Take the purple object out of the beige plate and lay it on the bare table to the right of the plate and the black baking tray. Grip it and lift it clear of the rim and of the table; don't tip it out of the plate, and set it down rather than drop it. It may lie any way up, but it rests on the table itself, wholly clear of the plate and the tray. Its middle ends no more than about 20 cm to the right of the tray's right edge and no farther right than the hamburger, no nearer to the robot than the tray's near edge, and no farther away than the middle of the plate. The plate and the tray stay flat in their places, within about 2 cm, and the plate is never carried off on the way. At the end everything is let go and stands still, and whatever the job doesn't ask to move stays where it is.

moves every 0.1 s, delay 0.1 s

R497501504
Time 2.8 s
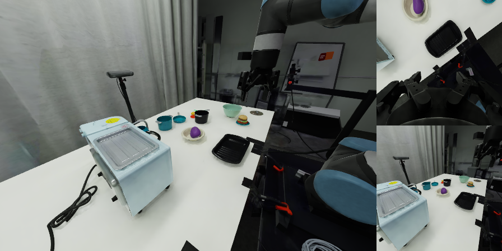C528 R561534363500600498597501525085

R490503515
R479507530
R468513546
R459522558
R452532567
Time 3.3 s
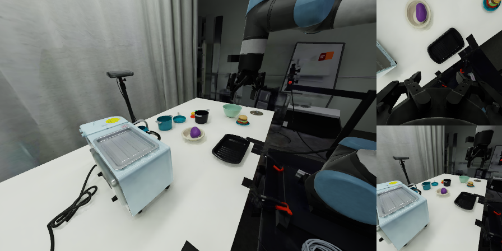C528 R553537375499600498597501525085

R447543572501500499500
R445553573
R446563571
R448570565
R453574557
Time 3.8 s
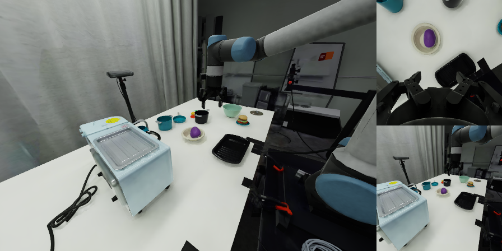C528 R528559408500600500597500525085

R459572547
R468566537
R476553526
R486535515
R494516506
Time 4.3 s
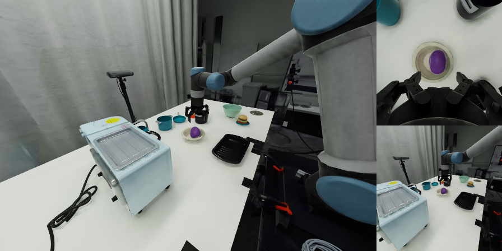C528 R512588427500600500597500525085

R499505500
R500502499
R500502499
R500502499
R500502499
R500501499
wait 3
R500506500
R500512501501501500500
R500516501
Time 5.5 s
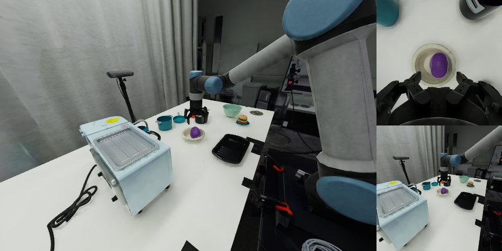C528 R511591428500600499597500525085

R500517501
R501517500500501500500
R501513500
R501512499
R501514499
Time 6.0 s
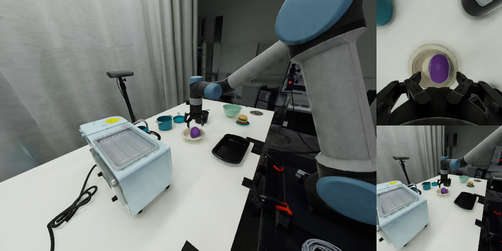C528 R511598428500600500597500524085

R501517499
R501516500
R501513500
R501512500
R501508499
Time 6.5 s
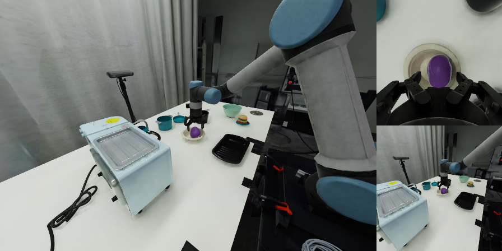C528 R511604428500600500597500524085

R501506499
R501503499499500500460
R501502500499500500460
R501501500500500500460
R501501500500500500460
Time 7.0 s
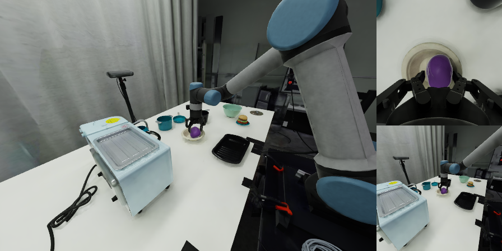C528 R511605428500600500597500524060

R501501500500500500460
R501500500500500500460
R500500500500500500460
R500500500500500500460
hold
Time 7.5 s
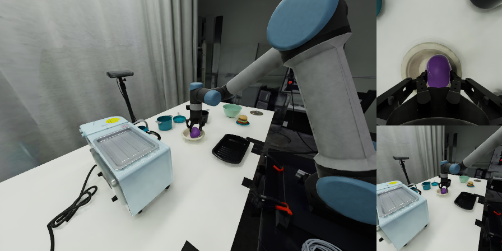C528 R511606428500600500597500524049

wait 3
R500494500
R500488500
R500483500
R500481501
R499480501
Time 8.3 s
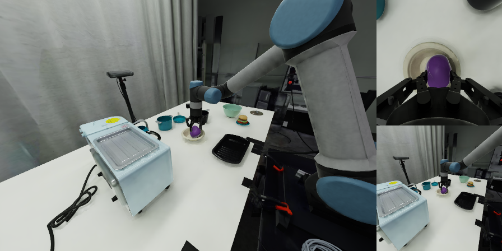C528 R511602427500600499597500524049

R499482502
R499482502
R499481502
R499479501
R499479501
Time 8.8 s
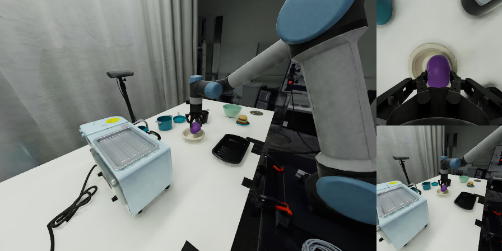C528 R511596427500600499597500524049

R499479501
R499482502
R499488501
R499493501
R499495501
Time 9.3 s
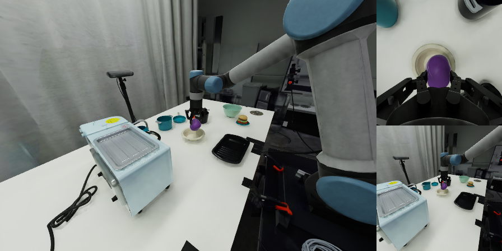C528 R511590428500600499597500524049

R499496501
R499496501
R499497501
hold
hold
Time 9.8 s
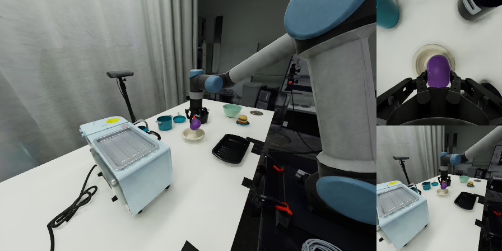C528 R511589428500600500597500524049

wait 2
R511501510500501500490
R537504535500503500490
R572508562500505500490
R596511574500506500490
R598513566500506500490
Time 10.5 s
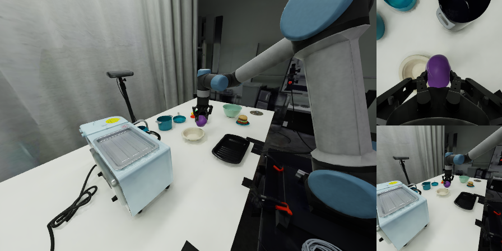C528 R527590443500600500598500520049

R572511543499504499490
R536508519
R510506503
R501504499
R501504499
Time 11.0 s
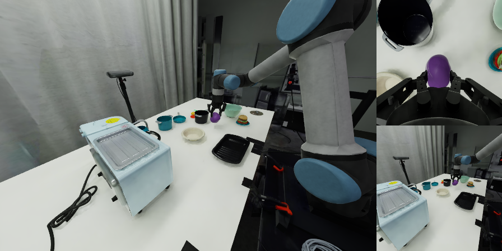C528 R550592458500600500599500515049

R501504499
R501504499
R500503499
R500503500
R500502500
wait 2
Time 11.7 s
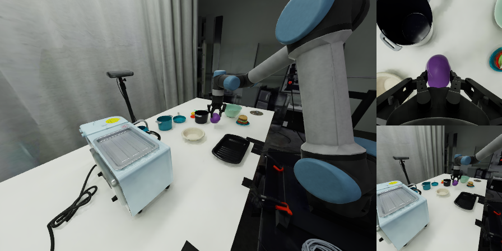C528 R550593457500600499599500515049

hold
R500506500
R500512500
R500517500
R500515500
R500515499
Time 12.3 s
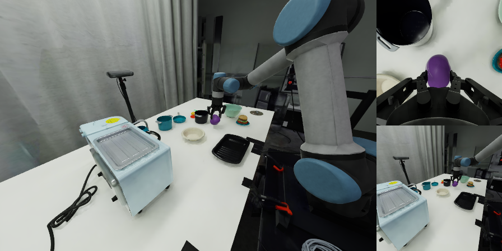C528 R550597458500600500599500515049

R500516499
R500517499
R500512499
R500509499
R500509499
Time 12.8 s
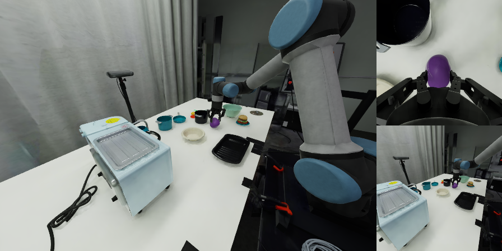C528 R550603458500600500599500515049

R500508499
R500506499
R500503499500500500519
R500502499500500500519
R500501499500500500519
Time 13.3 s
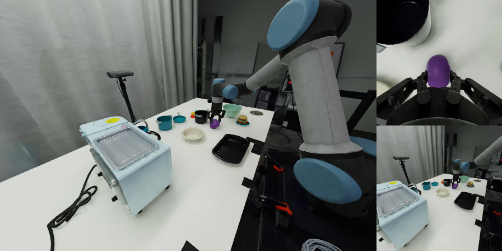C528 R550605458500600500599500515049

R500501500500500500512
hold
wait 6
R500494500
R500488500
R500483500
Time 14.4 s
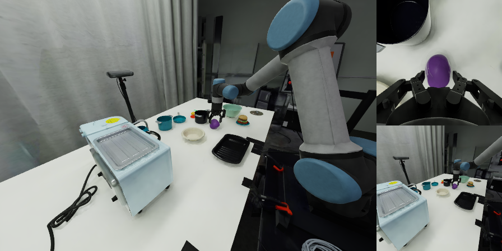C528 R550605457500600499599500515068

R500481501
R500480501
R500483502
R499482502501500501518
R499481503501500501518
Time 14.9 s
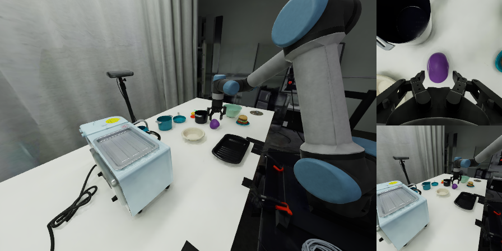C528 R550599457501600499599500515069

R499478502501500501515
R500478502
R500478502
R500480503
R500486503
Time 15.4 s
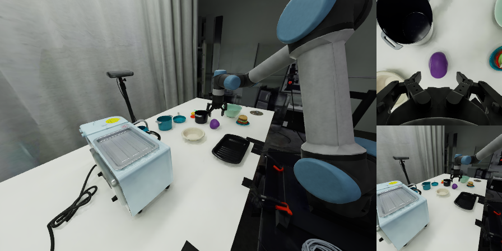C528 R550591457500600499599500515085

R500491502
R500494502
R500494502
R500495502
R500495502
R500496501
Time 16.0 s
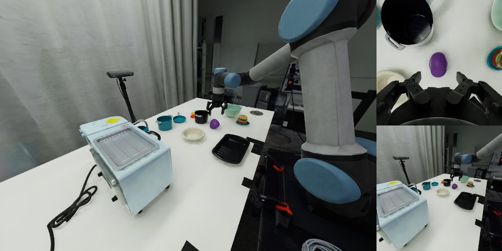C528 R550589457500600499599500515085

R500498501
hold
hold
hold
hold
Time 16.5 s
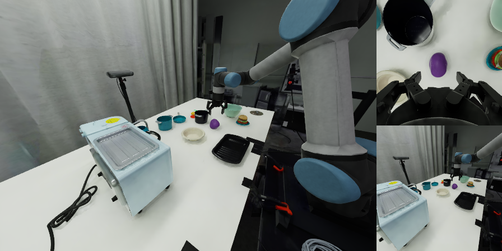C528 R550589457500600500599500515085

hold
hold
hold
hold
hold
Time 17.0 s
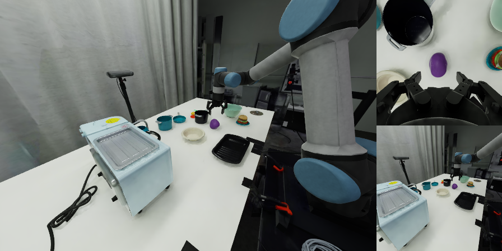C528 R550589457500600500599500515085

hold
hold
hold
hold
hold
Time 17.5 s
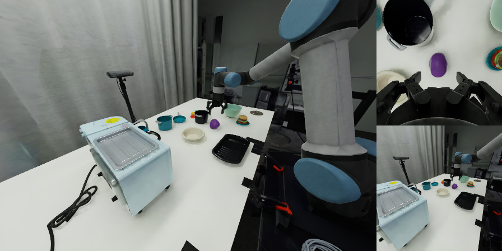C528 R550589457500600500599500515085

done
